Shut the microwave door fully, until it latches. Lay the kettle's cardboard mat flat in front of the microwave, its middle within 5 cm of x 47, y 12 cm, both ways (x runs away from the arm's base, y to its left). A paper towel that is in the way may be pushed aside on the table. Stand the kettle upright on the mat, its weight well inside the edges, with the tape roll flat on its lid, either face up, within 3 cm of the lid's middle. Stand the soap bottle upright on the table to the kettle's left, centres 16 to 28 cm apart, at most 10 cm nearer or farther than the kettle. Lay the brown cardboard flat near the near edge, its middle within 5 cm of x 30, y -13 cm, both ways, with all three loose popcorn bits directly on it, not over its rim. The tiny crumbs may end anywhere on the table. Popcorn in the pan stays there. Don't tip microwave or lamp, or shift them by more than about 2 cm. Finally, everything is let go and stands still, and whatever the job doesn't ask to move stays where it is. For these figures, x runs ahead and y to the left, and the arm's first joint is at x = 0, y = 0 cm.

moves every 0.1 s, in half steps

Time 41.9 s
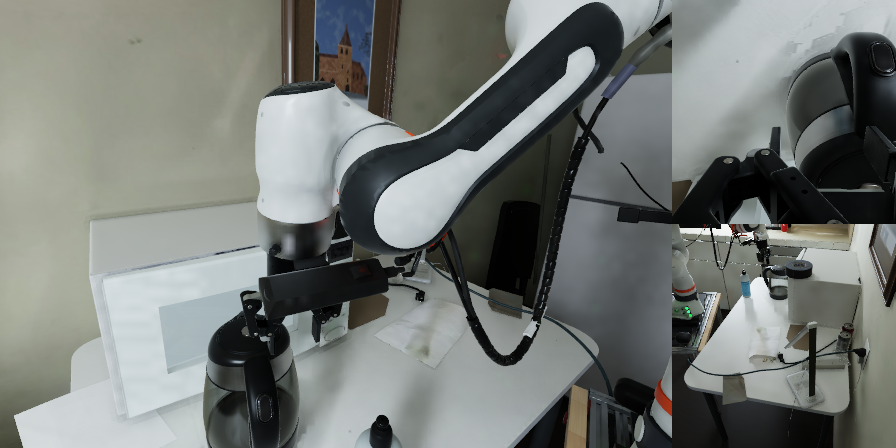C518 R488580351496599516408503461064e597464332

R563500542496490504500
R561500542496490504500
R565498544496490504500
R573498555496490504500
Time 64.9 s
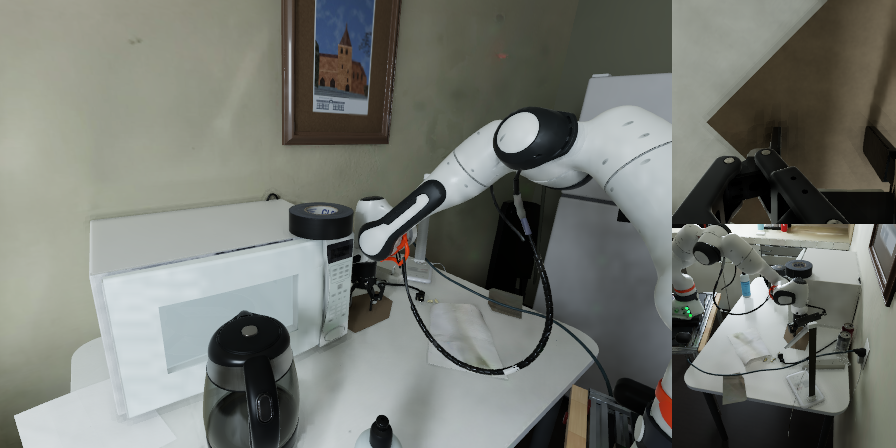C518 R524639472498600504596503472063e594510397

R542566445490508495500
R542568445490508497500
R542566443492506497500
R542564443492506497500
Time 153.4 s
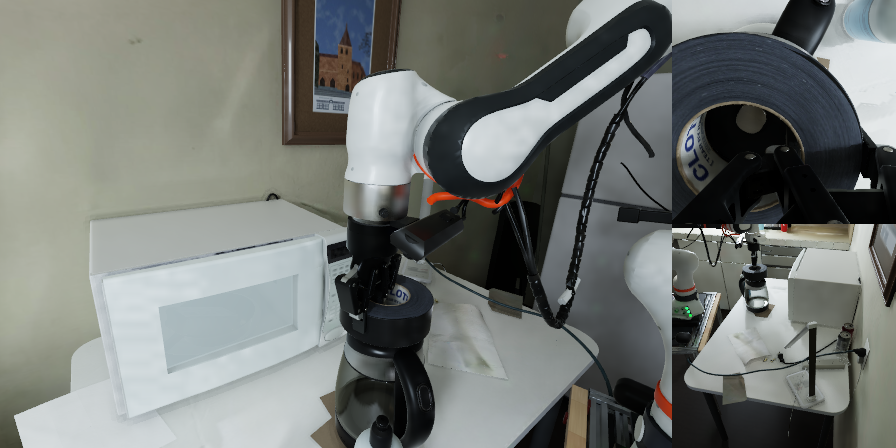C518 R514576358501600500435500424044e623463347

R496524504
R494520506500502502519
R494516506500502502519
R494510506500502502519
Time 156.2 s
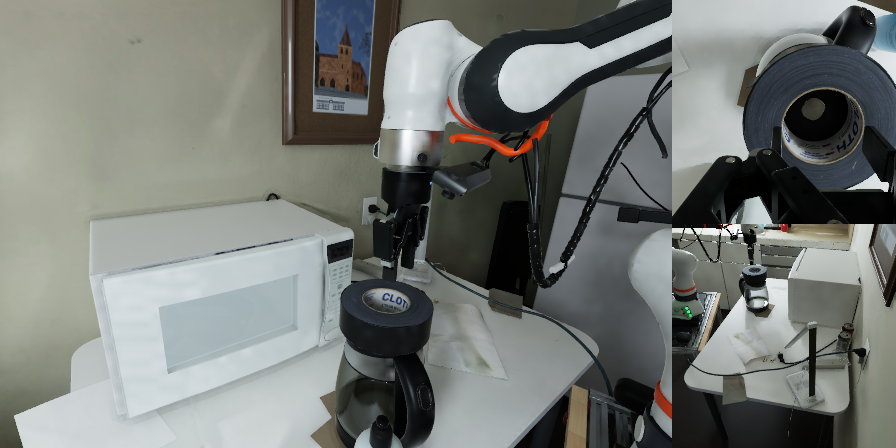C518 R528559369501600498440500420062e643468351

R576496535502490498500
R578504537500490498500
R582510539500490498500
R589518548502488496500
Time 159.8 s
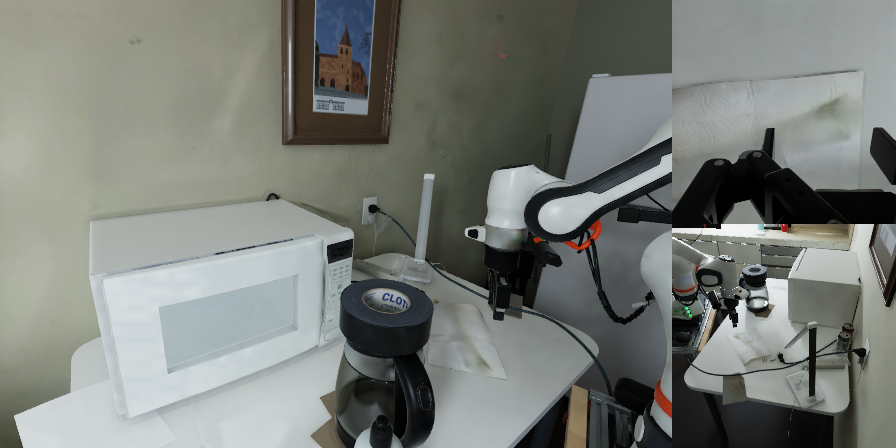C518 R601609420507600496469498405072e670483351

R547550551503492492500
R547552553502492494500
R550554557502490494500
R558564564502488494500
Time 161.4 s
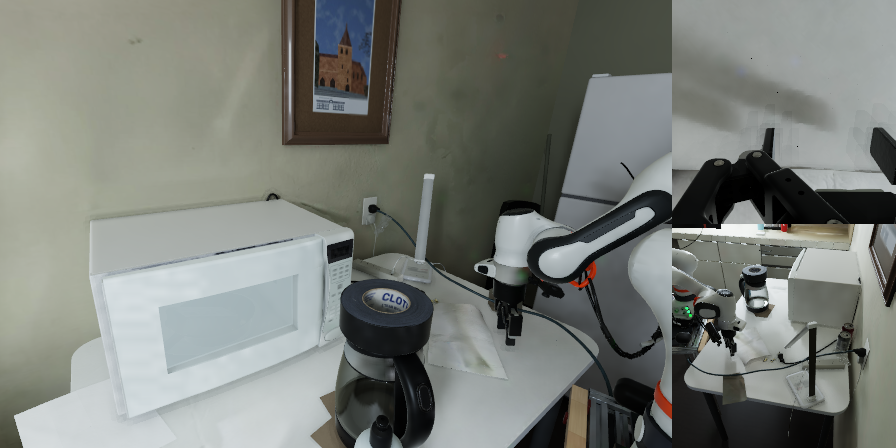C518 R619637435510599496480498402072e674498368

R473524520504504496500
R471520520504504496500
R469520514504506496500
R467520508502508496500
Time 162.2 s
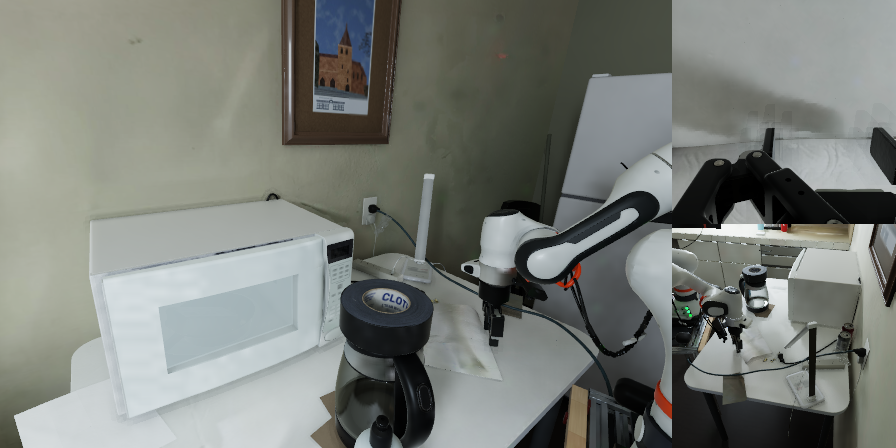C518 R608638434509599496472498404072e671500373

R452518469502522494500
R452516469502524494500
R452514473502524494500
R452512473502524494500
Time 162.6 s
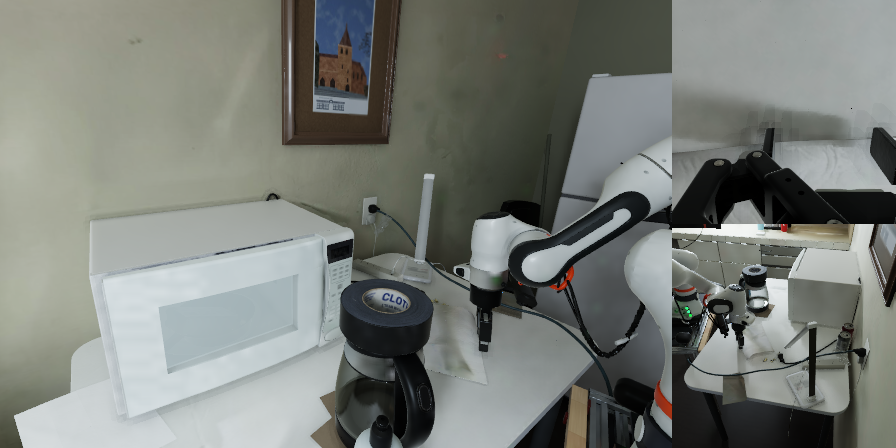C518 R600638430509599494462498407072e668500376

R450512475502524494500
R447510477502524494500
R447510477500524494500e484522531
R445512476500524494500e484524533
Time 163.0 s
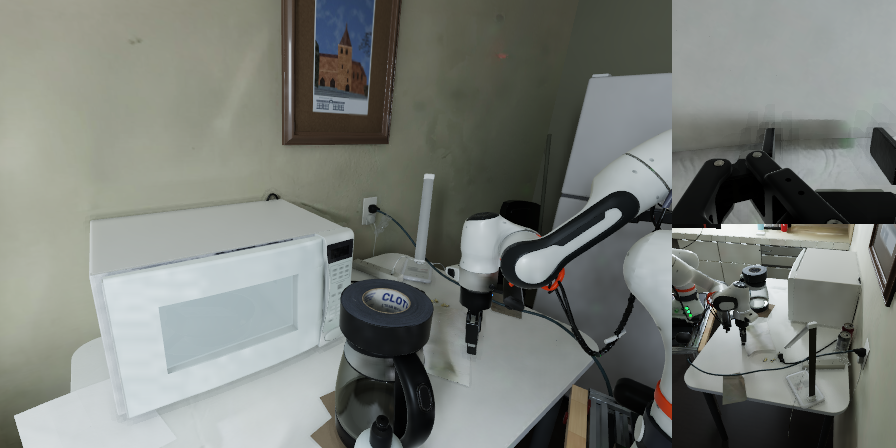C518 R593638427508599494453499412072e666500379

R463512482500518494500
R465514484500516496500
R469512488500516494500
R471512488500516494500
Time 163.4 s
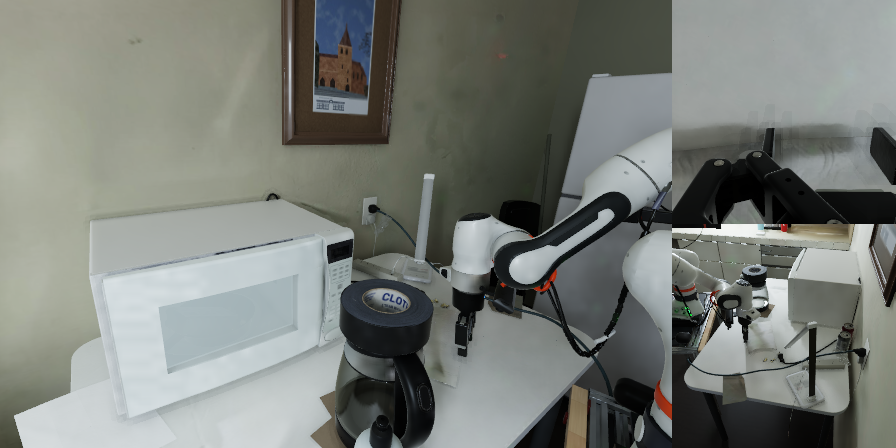C518 R587638424508599493446498416072e664501381

R476512492500512494500
R478512493500512494500
R482512495500512494500
R482512495500512494500
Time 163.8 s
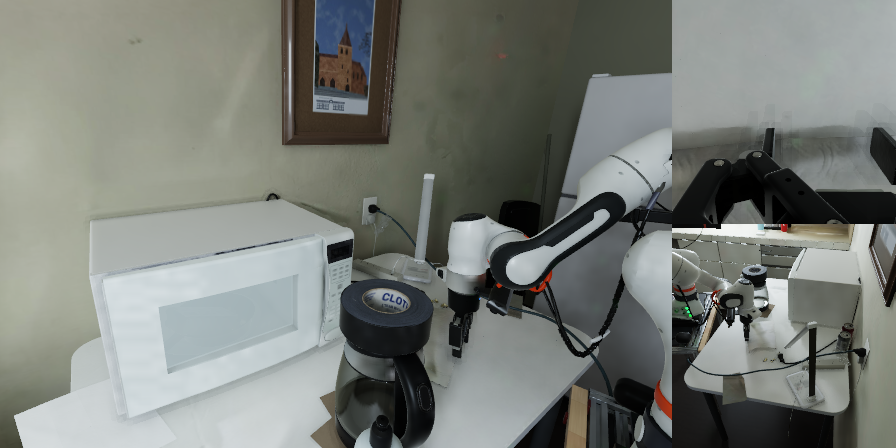C518 R584638423507599493443498418072e663502382

R480512497500510494500
R480512497500510494500
R480512497500510494500
R486510499500508494500
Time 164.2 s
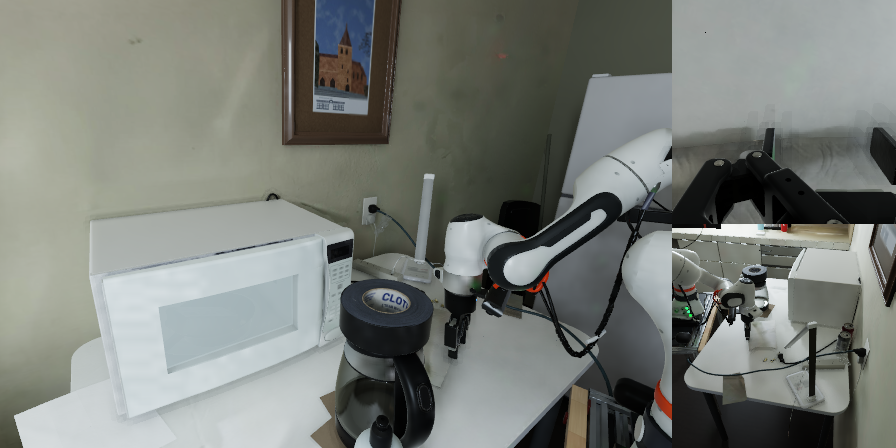C518 R581638422507600493441498420072e662502383

R492510501500508494500
R496512504500506494500
R498512504498506494500
R498512504498504494500
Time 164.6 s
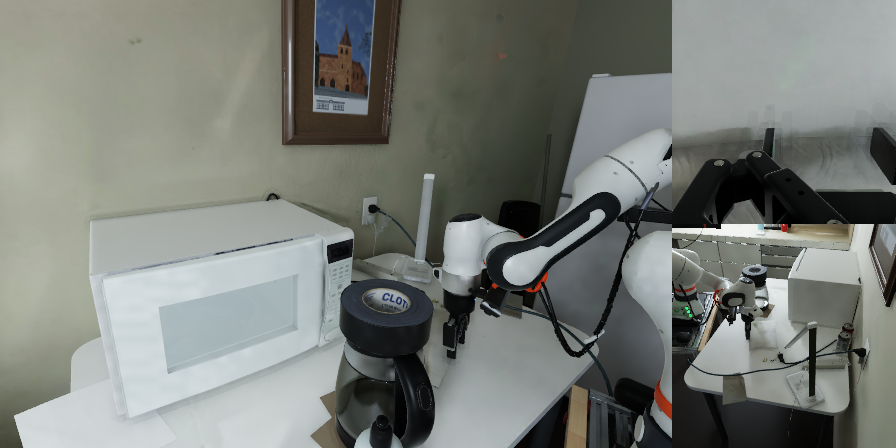C518 R581638422507599493440498420072e661502384

R498512504498504494500
R496510502500504494500
R496508502
R500508502
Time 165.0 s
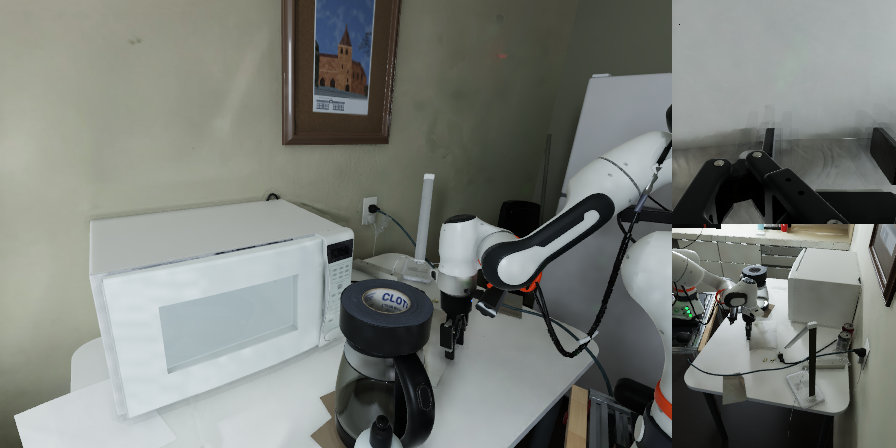C518 R580639422509599492438499421072e661504385

R504506504
R508504505
R506504502
R504502500
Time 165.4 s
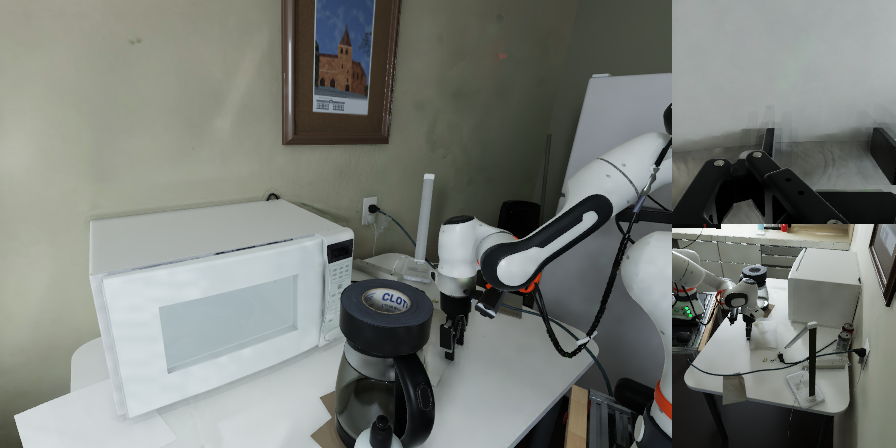C518 R580640423510599492438500422072e660504386

hold
hold
hold
hold
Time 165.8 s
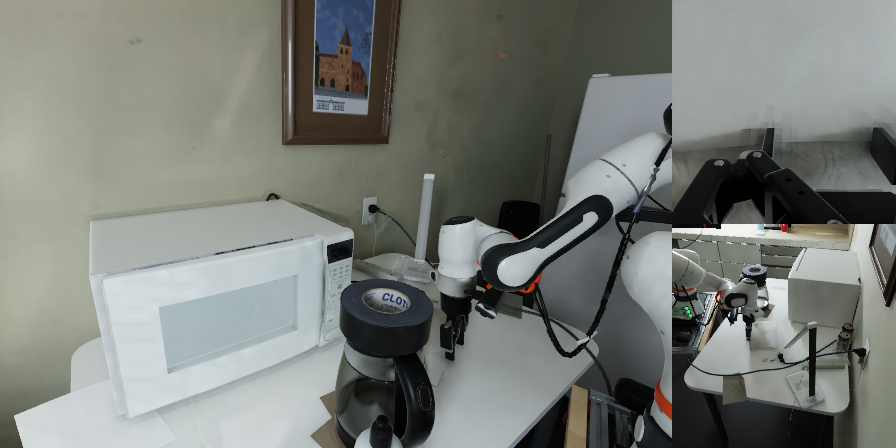C518 R581640423510599493438501421072e661504385

R508468501
R516438505
R537428524500490502500
R562428536498480502500
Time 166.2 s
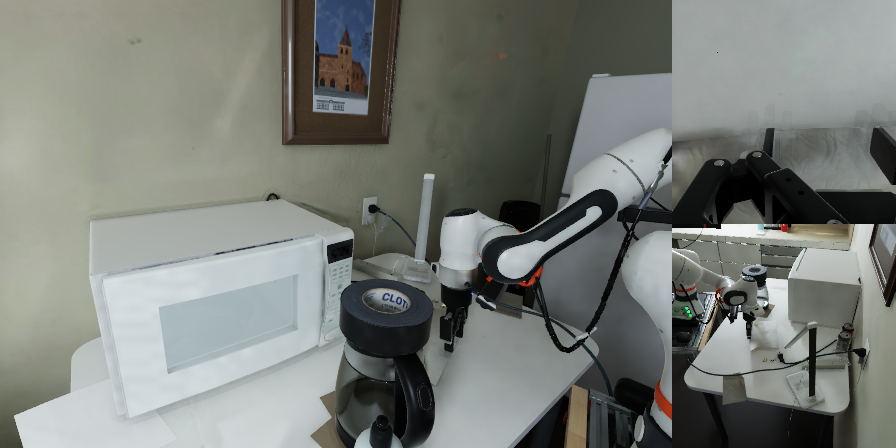C518 R581635426508600494439500421072e663503383

R576440541498472500500
R581454545496468500500
R577464551496466500500
R574468559496464500500
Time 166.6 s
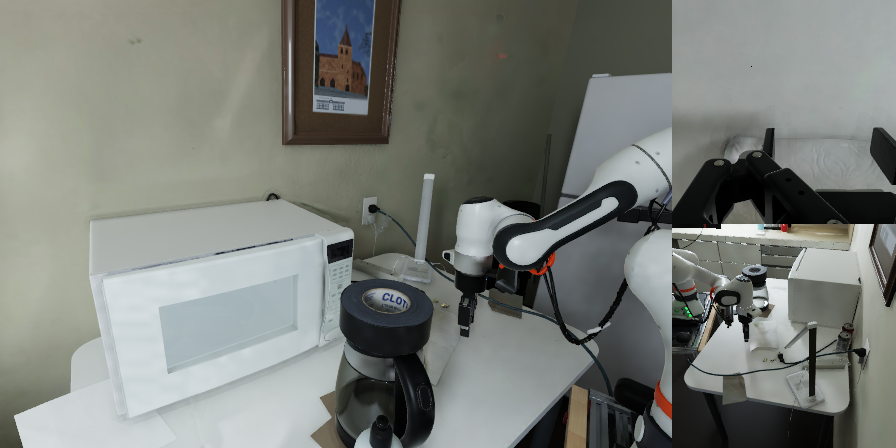C518 R592630434508600496450500413072e668500377

R555472546496470500500
R551474547496470502500
R553474549496466504500
R559474556496462504500
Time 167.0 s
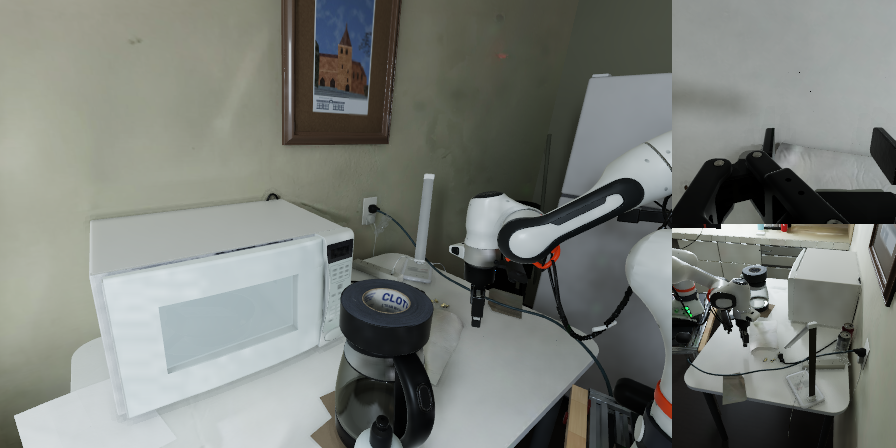C518 R601628443509600498463501407072e671500374

R562476562496462506500
R562478564495460508500
R560480566493460508500
R560484566493460510494
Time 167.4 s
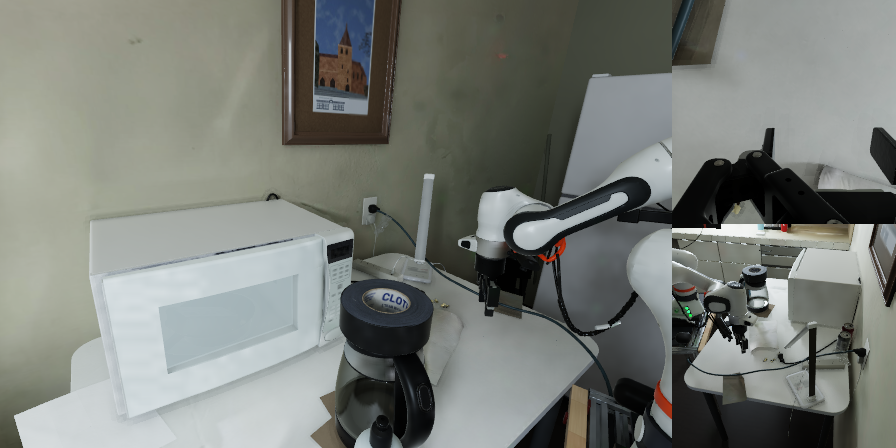C518 R612625453509600500481501402072e674502372

R558486568493462510494e534546496
R558490568493462510495
R539492551493470510500
R537494552495470512500
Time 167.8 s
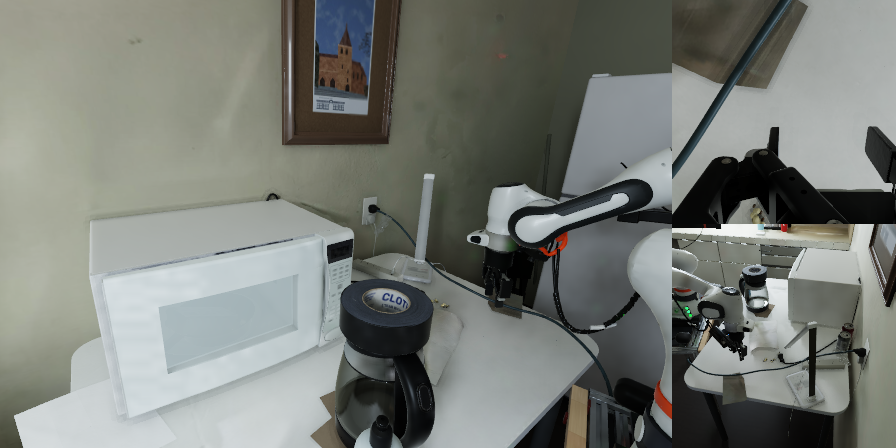C518 R622625462508600500497500400066e677507372

R540494557495470512500
R552492565495466510500
R541494553495474510500
R543494555495472510500
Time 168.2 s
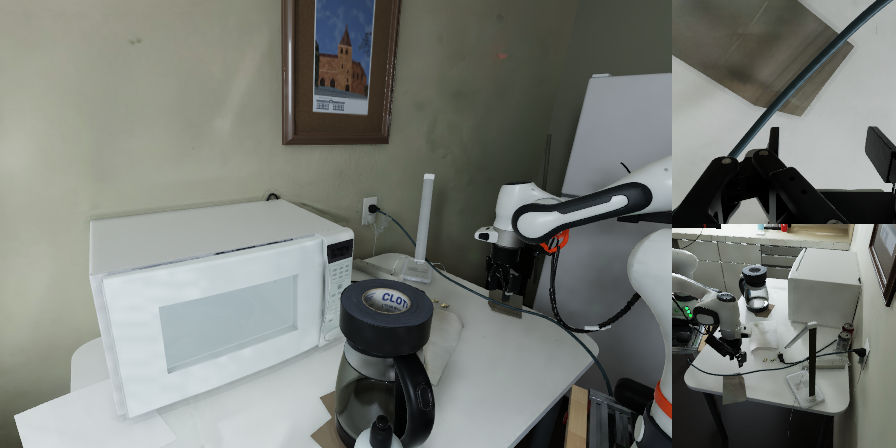C518 R630624470506600501510500400066e679512373

R542496559495470510500
R548496565495468510500
R536494556495474508500
R529496554495476508494
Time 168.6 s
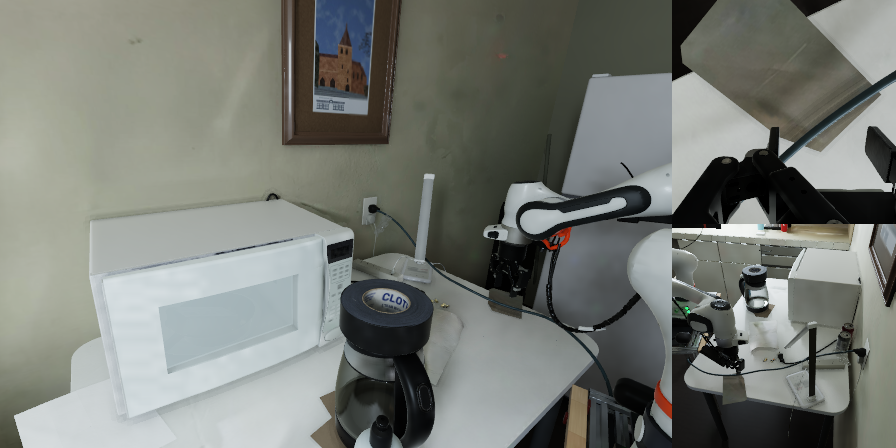C518 R638625478504600501522500402065e680516374

R521494547495478508494
R519494545497480508500
R515492541497482508500
R514490535497484508500
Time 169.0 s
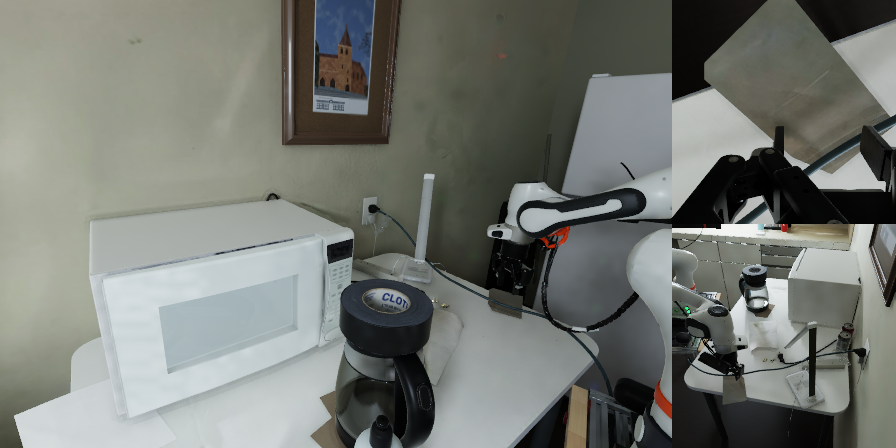C518 R643626483503600501529500404059e680520376

R508490531498486506500
R506488526498488506500
R504486524498488506500
R506486528498488506500
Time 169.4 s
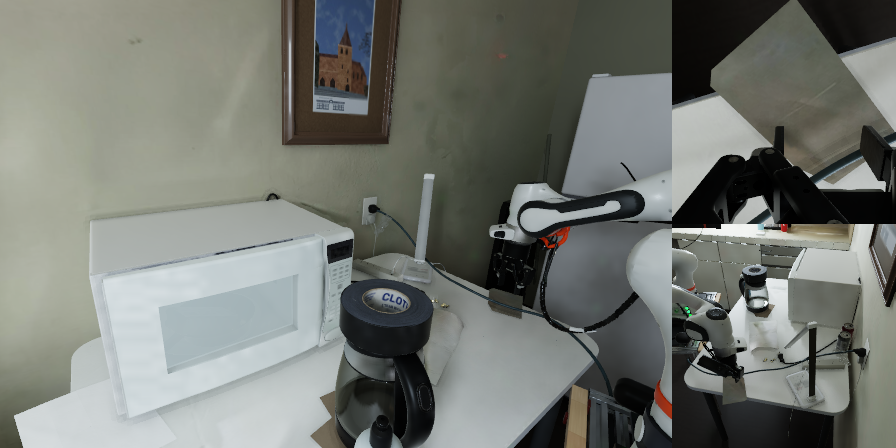C518 R645627485502600501533500406059e680522376

R508484531498488506500
R500500500500500500500
R500500500500500500500
R500492504
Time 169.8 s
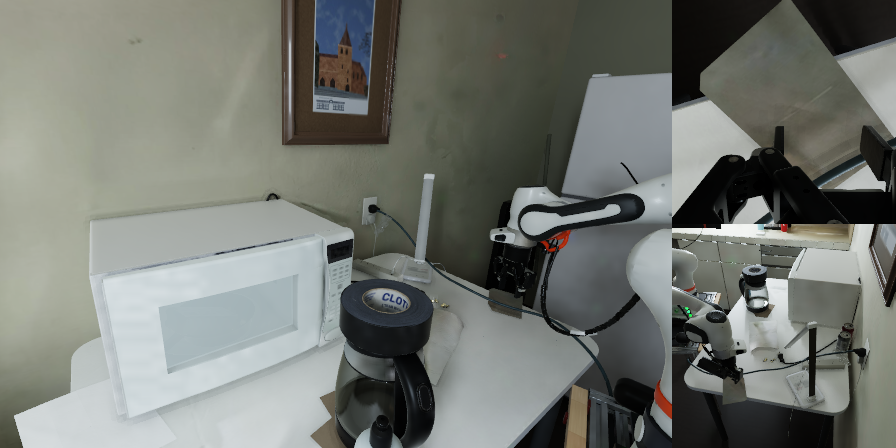C518 R645629483502600499532499405059e681523376

R500490506
R498488506
R497486508
R497486508
R486476507
R476468506
R466460506
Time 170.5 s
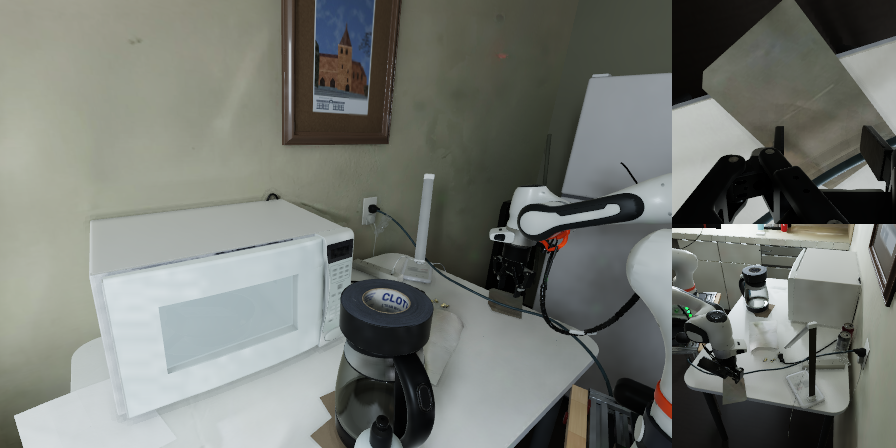C518 R644629484502600500532500405059e681523377

R460456501500498500500
R458456493
R459456487498496500500
R457454479
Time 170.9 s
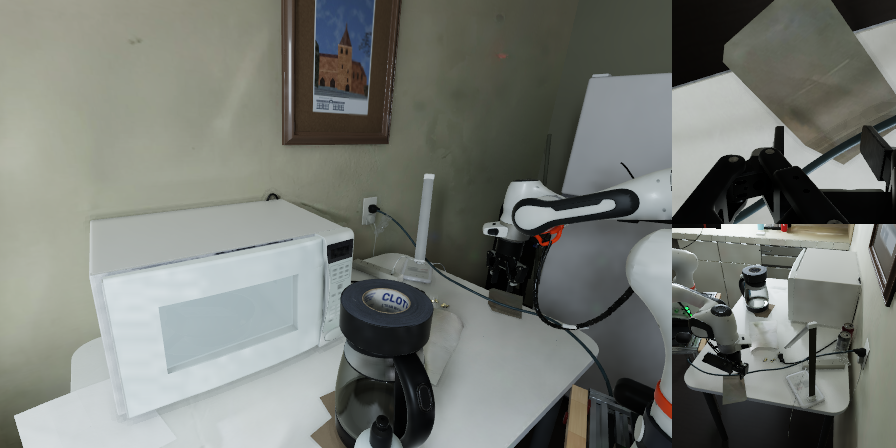C518 R638625485501600501533501406059e679522378

R458454471
R453454459498496500500
R449454447
R448454437
